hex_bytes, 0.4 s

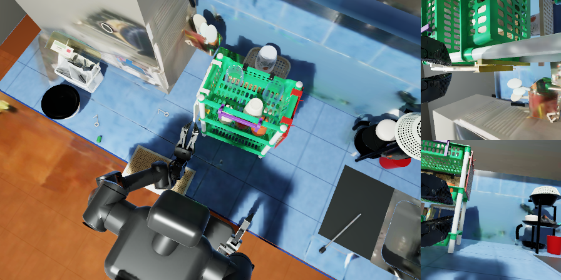R 184 1286 12, 55 -14 83, 17 98 5, 20. L -76 1157 396, 30 -58 76, -93 0 37, 14. Camera 1435, 0 96 27, 100 0 0

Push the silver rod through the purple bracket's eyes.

800800800800800800C5B8057F66FD803804806D95
